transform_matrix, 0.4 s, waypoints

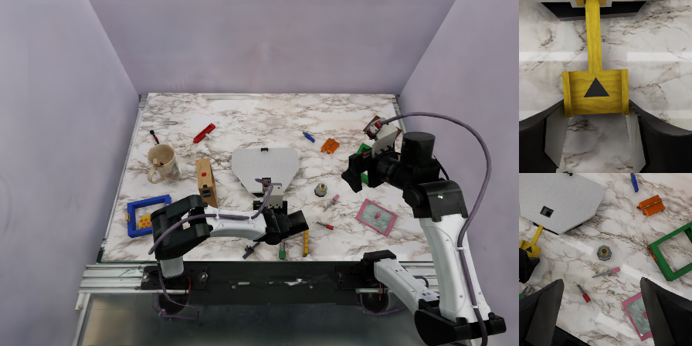R 232 -225 290, 72 40 -56, 49 -87 0, 82. L 190 4 26, 72 1 -70, 3 -100 1, 56. Camera -162 46 951, 50 -1 -87, -1 -100 1
right matrix: 0.490 0.486 0.723 0.232 0.272 -0.874 0.402 -0.225 0.828 0.000 -0.561 0.290; gripper: 0.082
left matrix: 0.698 0.027 0.716 0.190 0.029 -1.000 0.009 0.004 0.716 0.014 -0.698 0.026; gripper: 0.056

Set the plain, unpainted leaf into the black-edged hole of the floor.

right matrix: 0.491 0.480 0.727 0.232 0.271 -0.877 0.396 -0.225 0.828 0.003 -0.561 0.290
left matrix: 0.700 0.019 0.714 0.183 0.018 -1.000 0.009 0.011 0.714 0.006 -0.700 0.028; gripper: 0.055
